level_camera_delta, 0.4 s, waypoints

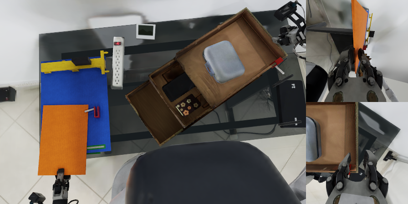R 492 865 443, -27 88 39, 82 0 57, 39. L -383 1040 -81, -11 26 96, -3 -97 26, 9. Camera 1056, 0 98 20, 100 0 0

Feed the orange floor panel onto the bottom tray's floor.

R500500500500500500502 L488488485513495502491
